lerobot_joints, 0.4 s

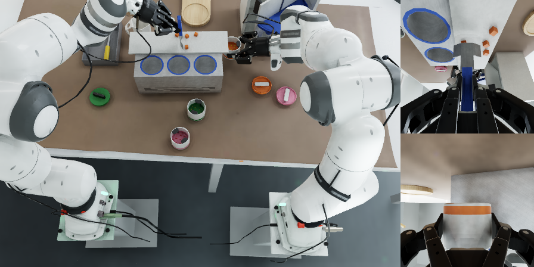R joints 23 20 -15 -121 94 118 44, 588 -114 87, 20 89 -41, -98 22 0, 71. L joints -8 -2 -14 -119 -54 127 -83, 545 89 240, 10 -72 -69, 99 10 4, 18. Camera -187 -27 1094, 37 1 -93, 6 -100 1
{"right_j1.pos": 23.3, "right_j2.pos": 19.6, "right_j3.pos": -15.0, "right_j4.pos": -121.3, "right_j5.pos": 94.0, "right_j6.pos": 118.0, "right_j7.pos": 43.9, "right_grip.pos": 80, "left_j1.pos": -7.9, "left_j2.pos": -1.8, "left_j3.pos": -14.3, "left_j4.pos": -118.6, "left_j5.pos": -54.3, "left_j6.pos": 127.4, "left_j7.pos": -82.8, "left_grip.pos": 20}

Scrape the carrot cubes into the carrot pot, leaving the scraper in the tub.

{"right_j1.pos": 23.3, "right_j2.pos": 19.6, "right_j3.pos": -15.0, "right_j4.pos": -121.3, "right_j5.pos": 94.0, "right_j6.pos": 118.0, "right_j7.pos": 43.9, "right_grip.pos": 34, "left_j1.pos": -6.9, "left_j2.pos": -2.2, "left_j3.pos": -15.0, "left_j4.pos": -118.3, "left_j5.pos": -53.0, "left_j6.pos": 125.8, "left_j7.pos": -85.7, "left_grip.pos": 0}
